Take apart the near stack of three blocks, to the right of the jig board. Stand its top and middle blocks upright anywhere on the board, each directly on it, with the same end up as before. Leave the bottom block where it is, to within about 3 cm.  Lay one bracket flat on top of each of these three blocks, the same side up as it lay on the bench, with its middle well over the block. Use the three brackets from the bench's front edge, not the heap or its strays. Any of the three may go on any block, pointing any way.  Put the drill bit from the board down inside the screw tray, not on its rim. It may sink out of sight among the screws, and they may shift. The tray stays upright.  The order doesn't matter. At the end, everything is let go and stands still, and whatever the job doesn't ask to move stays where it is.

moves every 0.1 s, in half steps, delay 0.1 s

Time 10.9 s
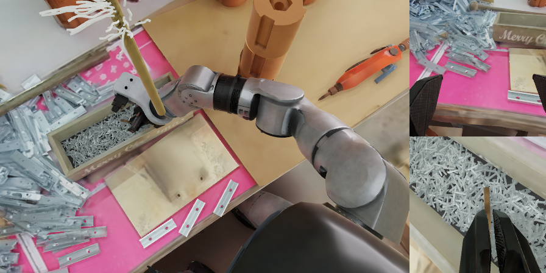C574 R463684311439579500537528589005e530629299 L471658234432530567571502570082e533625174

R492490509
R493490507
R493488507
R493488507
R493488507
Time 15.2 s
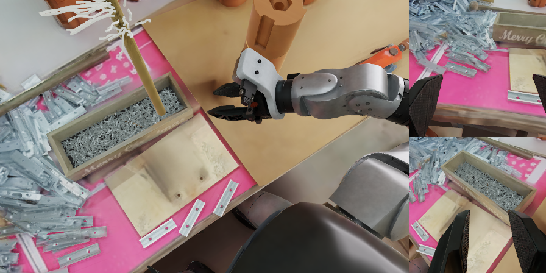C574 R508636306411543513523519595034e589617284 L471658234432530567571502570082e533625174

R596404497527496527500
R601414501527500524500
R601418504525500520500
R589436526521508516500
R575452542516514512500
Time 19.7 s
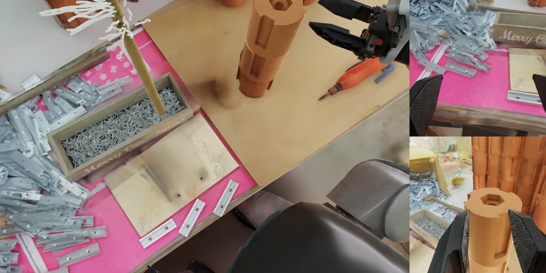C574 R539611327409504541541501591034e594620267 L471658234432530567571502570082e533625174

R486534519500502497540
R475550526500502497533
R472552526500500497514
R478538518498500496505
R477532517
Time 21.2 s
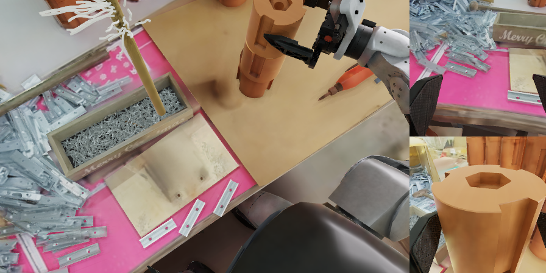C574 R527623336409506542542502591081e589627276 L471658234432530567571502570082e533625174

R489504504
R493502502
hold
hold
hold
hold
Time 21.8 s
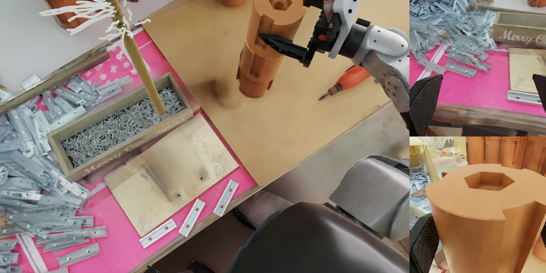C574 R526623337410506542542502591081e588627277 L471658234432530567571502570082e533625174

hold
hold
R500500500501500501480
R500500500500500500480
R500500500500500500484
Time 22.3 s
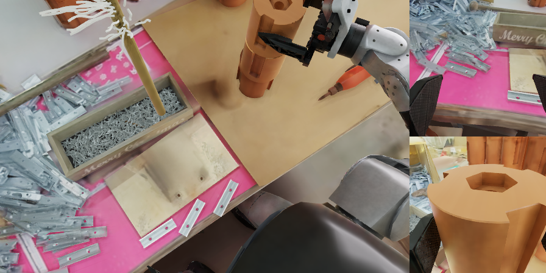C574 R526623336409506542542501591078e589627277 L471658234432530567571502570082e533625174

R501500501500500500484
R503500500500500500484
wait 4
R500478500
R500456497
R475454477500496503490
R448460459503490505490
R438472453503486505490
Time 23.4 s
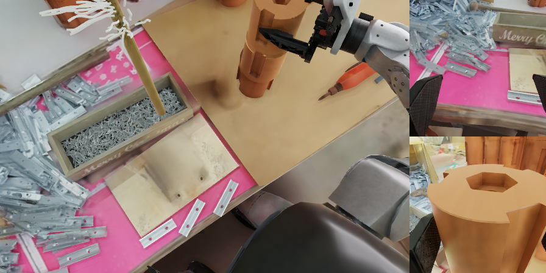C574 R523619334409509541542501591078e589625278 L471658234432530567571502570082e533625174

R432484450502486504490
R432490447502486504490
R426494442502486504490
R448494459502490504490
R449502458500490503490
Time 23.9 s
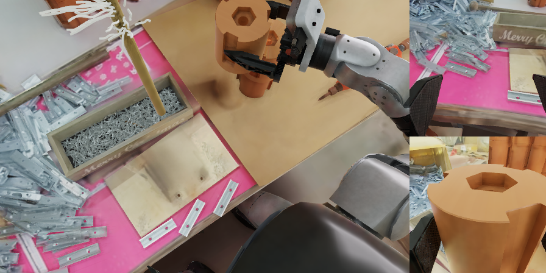C574 R509618324406508533534501594078e587627281 L471658234432530567571502570082e533625174

R446510455500488503490
R434512442502484504490
R455508457503490503490
R459516459502490504490
R455524455502490504490
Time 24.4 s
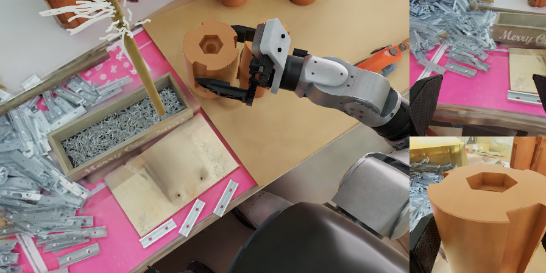C574 R500623316404509527528502596078e583630284 L471658234432530567571502570082e533625174

R446528444502488504490
R459516456503490505490e486510506
R463520454503488505490e486510504
R460526451503488505490
R453536445500486506490
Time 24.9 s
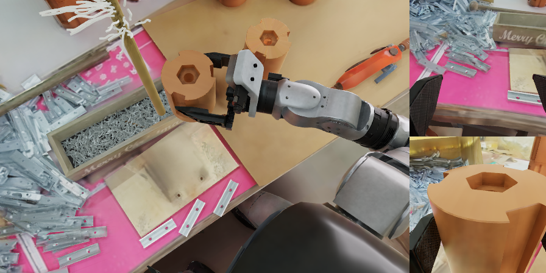C574 R491631307403509521521502598078e579634284 L471658234432530567571502570082e533625174

R466520457503490505490
R465522455503490505490
R460526449502488507490
R450534439502486507490
R465518453502488507490
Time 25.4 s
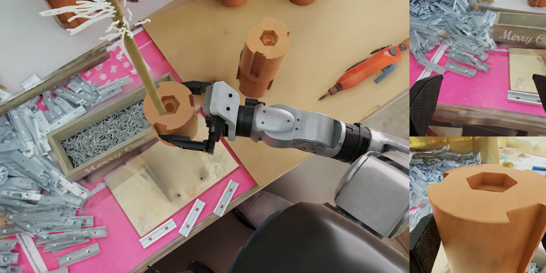C574 R483641299402510515516502599078e574639281 L471658234432530567571502570082e533625174

R464518450502486507490
R460520446503486508490
R449528436502484510490
R464514450502488507490
R463516448502486507490
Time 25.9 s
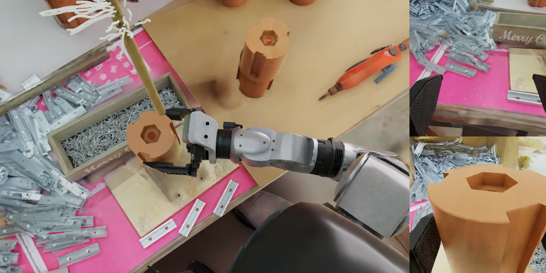C574 R476650290401511508509501600078e567644278 L471658234432530567571502570082e533625174

R458518442502486510490
R449528434502484510490
R463512446501486508490
R466516448501486508490
R463518446501486511490
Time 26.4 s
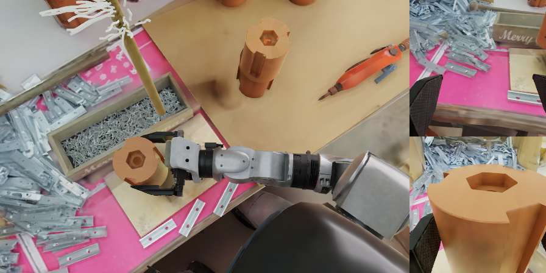C574 R469660282401511503503501600078e560647276 L471658234432530567571502570082e533625174

R460524443501486511490
R470506455502488510490
R481504467502490510490
R486504474501492511490
R486506474501492511490
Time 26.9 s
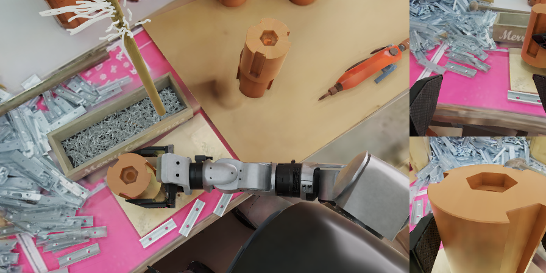C574 R466668278401512500500501600078e556648274 L471658234432530567571502570082e533625174

R487498475501492511490
R487490478501492511490
R486486480499492513490
R488488481499492510490
R489492485499494507490
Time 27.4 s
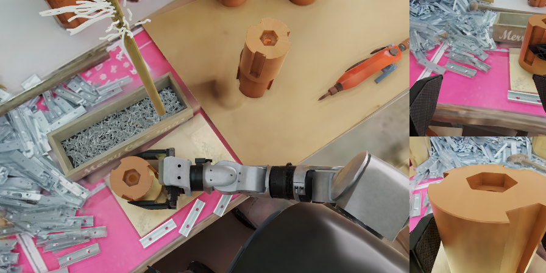C574 R466671278400509499499500600078e553649274 L471658234432530567571502570082e533625174

R491494489499494507490
R491498492499494504490
R493498493
R492498491
R492498491
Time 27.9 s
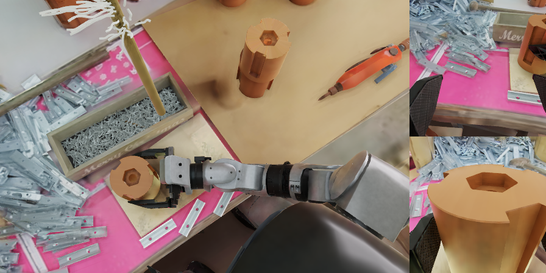C574 R466671278400507497497500600078e552649274 L471658234432530567571502570082e533625174

R492496488
R492496488
R492496488
R492496488
R492496488
R492496488
R492496488
R494496489
R495498490
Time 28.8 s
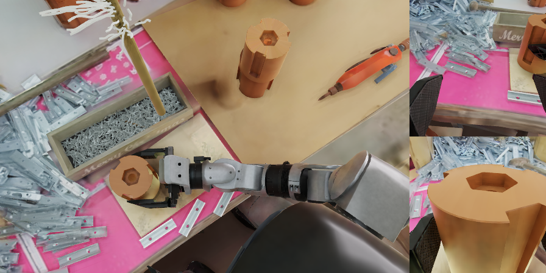C574 R465671278400507497497500600078e552649274 L471658234432530567571502570082e533625174

R497498492
R497498492
R498498490
R499498492
R499498492
R498498493
R499498492
R498498490
R498498490
R499498492
R498498493
R499498492
R499498492
R498498490
R498498490500498503514
R498498493500498503505
R499496492
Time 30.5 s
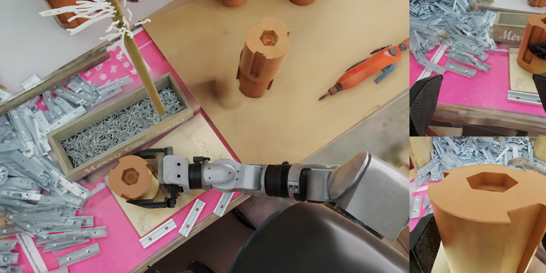C574 R465672278400508498498501600081e552649274 L471658234432530567571502570082e533625174

R497490492
R497490492
R497490492
R497490492
R497490492
R509478492
R525468493
R539448492499500504500
R546436493499504504500
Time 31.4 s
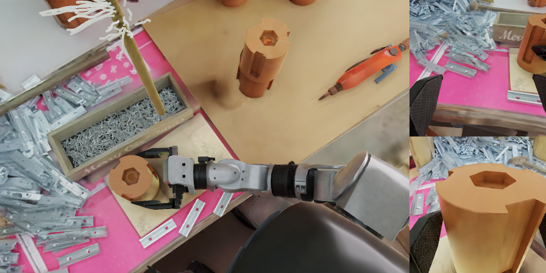C574 R470670278400509498498500600082e558647274 L471658234432530567571502570082e533625174

R562422502499512504500
R577416510499518504500
R578428518498520506500
R571444523499518507500
R568458526499516507500
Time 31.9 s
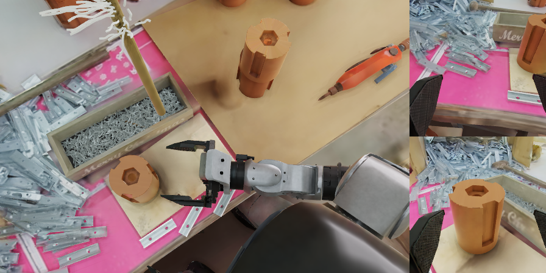C574 R486658281401511511511501599082e576641271 L471658234432530567571502570082e533625174

R572462527500516506500
R572464527500516506500
R574466528502518507500
R573466530502518507500
R573466530500518506500e542440492
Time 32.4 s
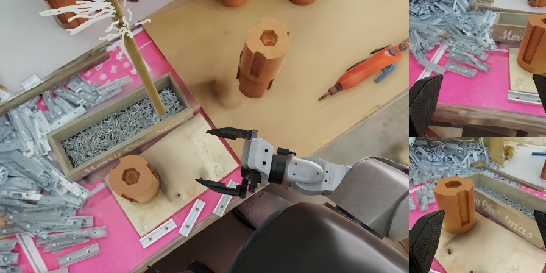C574 R503654288404511524525501597082e588630267 L471658234432530567571502570082e533625174

R574466528500516506500e537438495
R574468528500516506500
R577470531502518504500
R577472531501518501500
R573470538501518501500
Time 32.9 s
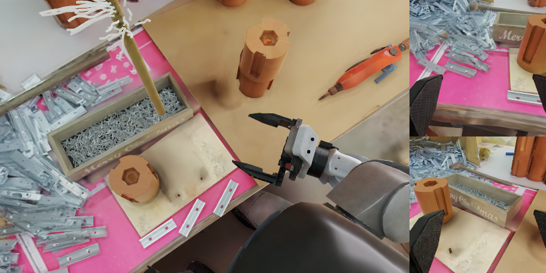C574 R520649294408511537538501593082e595618265 L471658234432530567571502570082e533625174

R569470545501520501500
R567470551501520501500
R557470559501520501500
R548468569500520500500
R543468573501522499500
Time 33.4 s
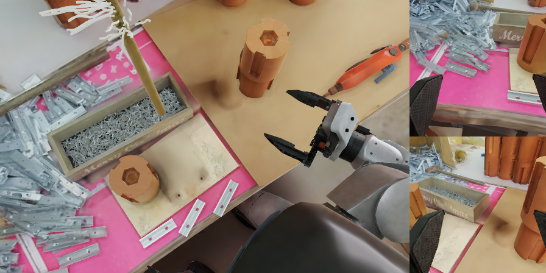C574 R532643306414511550551501586082e597609266 L471658234432530567571502570082e533625174

R531470570500522497500
R520472565501518499500
R513478554501514499500
R513482546501512499500
R511484536501510499500
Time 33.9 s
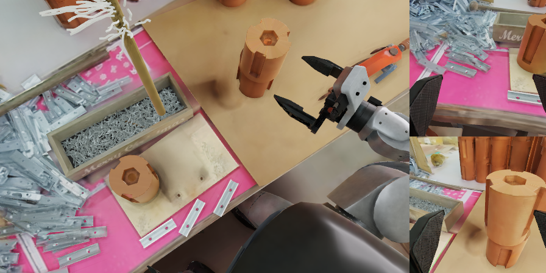C574 R536639319421512560560501580082e597604271 L471658234432530567571502570082e533625174

R509490524501506499500
R510490519501506499500
R508492518
R507490519501504499500
R507490519
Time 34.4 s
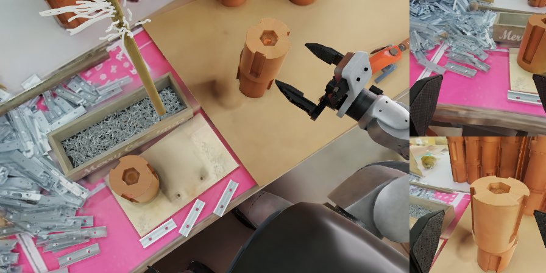C574 R537637323423512563563502577082e597603273 L471658234432530567571502570082e533625174

R507490519503504497500
R507490519503506497500
R508494515503504497500
R506494508
R506494505
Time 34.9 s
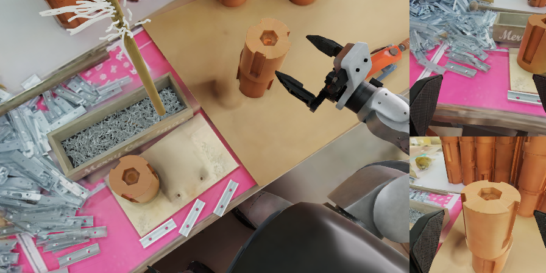C574 R537637326425513565566502576082e597602274 L471658234432530567571502570082e533625174

R504494504
R506496502
R506496502
R506496502
R506496502
R506496502
R506496502
R506496502
R506496502
R504496501
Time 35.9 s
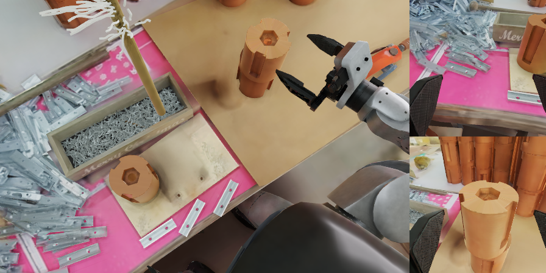C574 R537636326425513565566501575082e597602275 L471658234432530567571502570082e533625174

R501496501
hold
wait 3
R492516509
R485534516
R479550524
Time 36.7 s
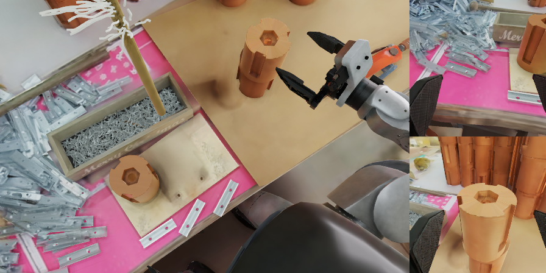C574 R536637328425511565565501576082e596604276 L471658234432530567571502570082e533625174

R479556524
R487542515
R488534513
R482526514
R482520514
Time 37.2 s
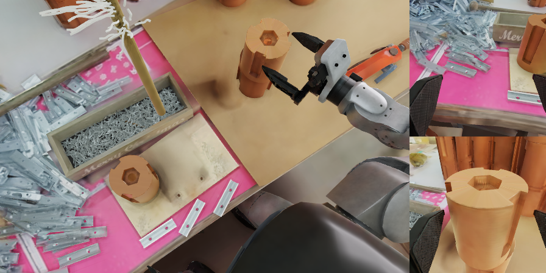C574 R532645333425512565566501575082e594612280 L471658234432530567571502570082e533625174

R484514512
R485512511
R484508512
R489506509
R489506509
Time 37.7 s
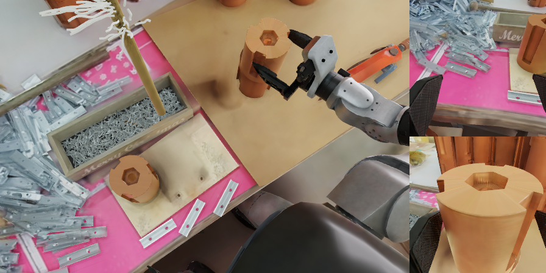C574 R529647335425513565566501575082e592616282 L471658234432530567571502570082e533625174

R486504509
R485504511
R486502509
R492502506
R495500503
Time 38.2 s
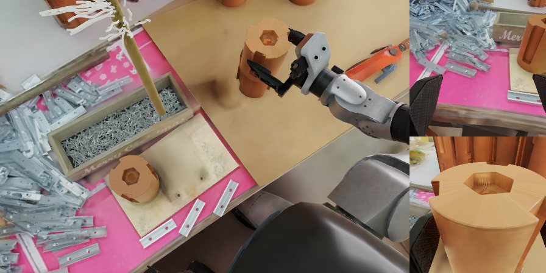C574 R527649337425514565566500576082e590618283 L471658234432530567571502570082e533625174

R495498503
R495496503
R496496502
R496496502
R496496502
R496496502
R496496502
R496496502
R496496502
R496496502
R496498502
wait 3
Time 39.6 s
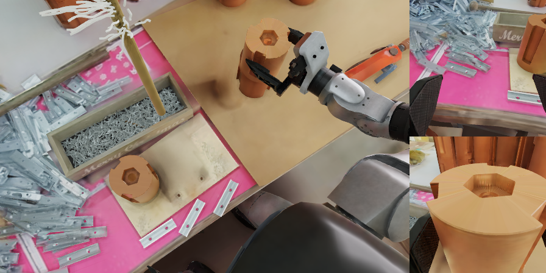C574 R526648337425513565565500576082e590618284 L471658234432530567571502570082e533625174

hold
R500500500500500500479
R500500500500500500479
R500500500500500500484
R500500500500500500484
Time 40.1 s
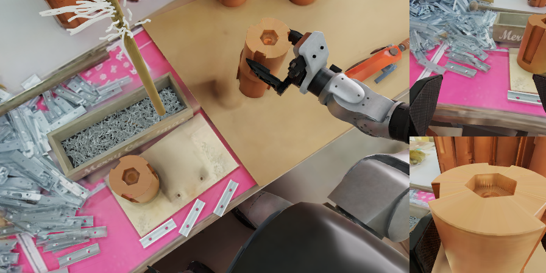C574 R526648337425513565565500576078e590618284 L471658234432530567571502570082e533625174

R500500500500502500484
hold
hold
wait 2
R501478499
R500458497
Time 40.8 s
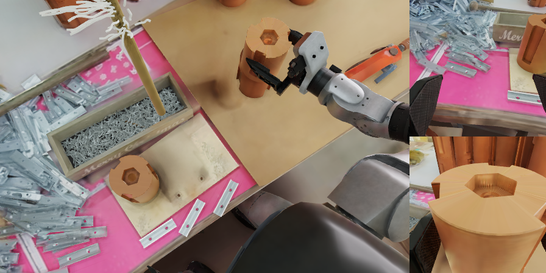C574 R526648337426514565566500575078e590617284 L471658234432530567571502570082e533625174

R477452477500490503490
R451452459503484508490
R443462452503480508490
R444476445504480504490
R442488438504478504490
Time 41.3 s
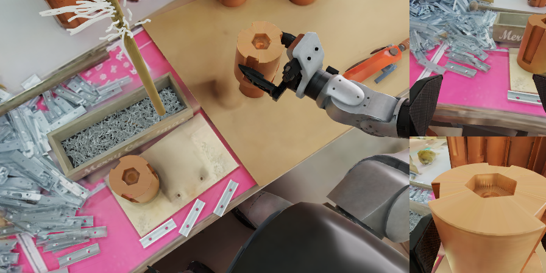C574 R520643330421516559560501580078e591613285 L471658234432530567571502570082e533625174

R436490433504476504490
R455490452503482505490
R457500452502482504490
R451506446502480504490
R439508433502476504490
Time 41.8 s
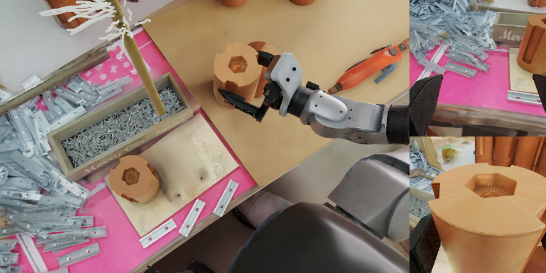C574 R509644319414516548548501587078e589616286 L471658234432530567571502570082e533625174

R457504449502482504490
R463516451502482504490
R460526449502480504490
R451536441502476504490
R466526454501480501490
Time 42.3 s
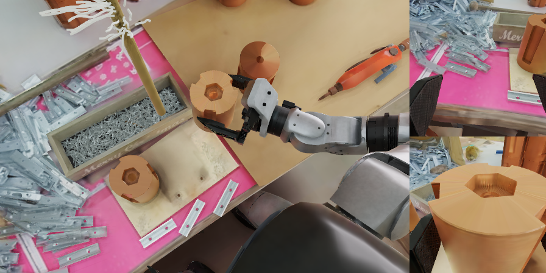C574 R499651308407515535535501594078e584626286 L471658234432530567571502570082e533625174

R469530457503482503490
R466536454502480504490
R460542449503478505490
R475526462502482504490
R484526473502488504490
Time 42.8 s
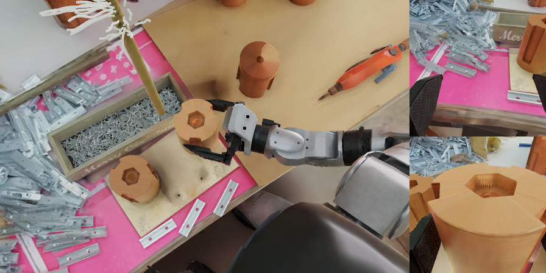C574 R494661301405517525525501597078e579633284 L471658234432530567571502570082e533625174

R486524480502490507490
R483524483502492507490
R489514485502492507490
R492508488502494507490
R491504489501494508490
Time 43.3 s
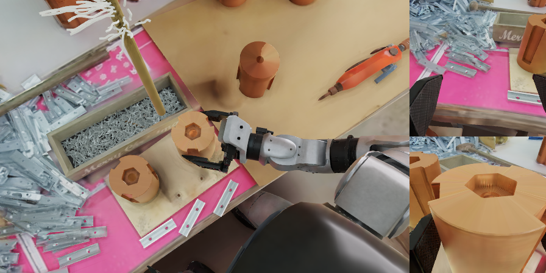C574 R493668299404517523523501597078e576637282 L471658234432530567571502570082e533625174

R490502491501496508490
R490498491501496508490
R493498493502496507490
R493496496502494507490
R494498498501494508490
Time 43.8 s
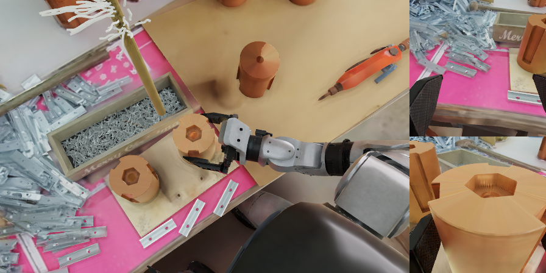C574 R493671300404516522523500597078e575639281 L471658234432530567571502570082e533625174

R494498498500496506490
R494496495
R494496495
R495496493
R495496493
R493496493
R494496495
R495496493
R495496493
R495496493
R495496493
R495496493
R495496493
R495496493
R496496496
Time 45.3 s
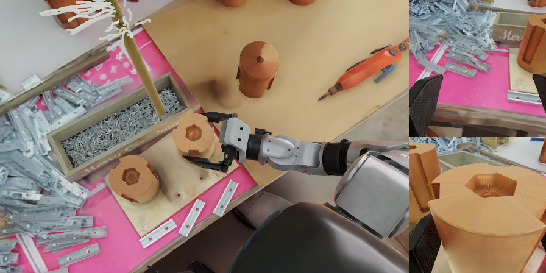C574 R493671300403515521522500598078e574640281 L471658234432530567571502570082e533625174

R496496496
R497496497
R498496496
R497496495
R498496496
R497496497
R497496497
R498496496
R498496496
R497496497
R497496497
R497496497500498503514
R498496496500498503505
R497496497
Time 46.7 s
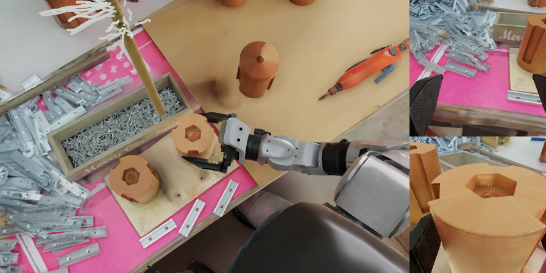C574 R492671299403513521521501598081e574639281 L471658234432530567571502570082e533625174

hold
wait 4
R515490495
R529480494
R543460490500496497500
R549446490501492496500
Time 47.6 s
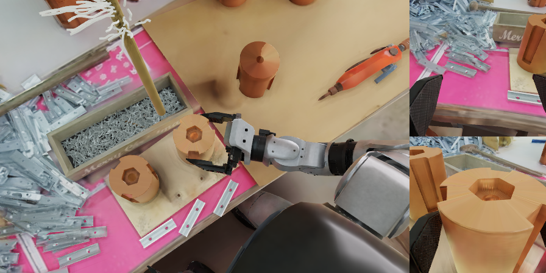C574 R497668298403515519519500598082e578635282 L471658234432530567571502570082e533625174

R534438471501482487500
R517438456502476483500
R489458437500474482500
R472480429499476483500
R467500428500478482500
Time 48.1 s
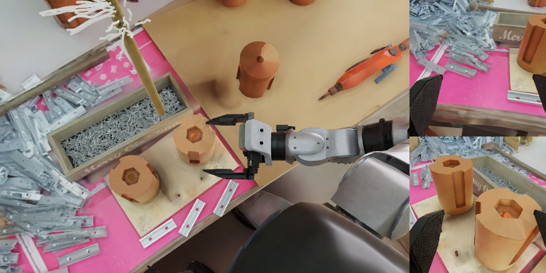C574 R499658288403526503502497600082e584625288 L471658234432530567571502570082e533625174

R470506425503478479500
R470508422504476480500
R471510424503478479500
R473520425503476479500
R476530425503474476500
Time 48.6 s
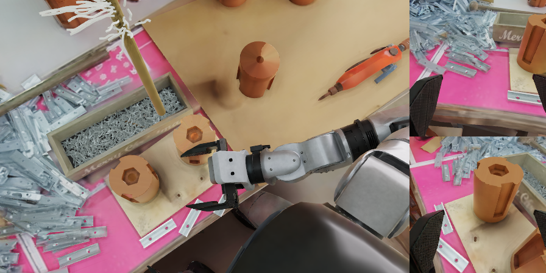C574 R490659271409539485482495598082e575630292 L471658234432530567571502570082e533625174

R482530439501478477500
R487544446503476476500
R485556447503474473500
R488550460503480479500
R495556472502482480500
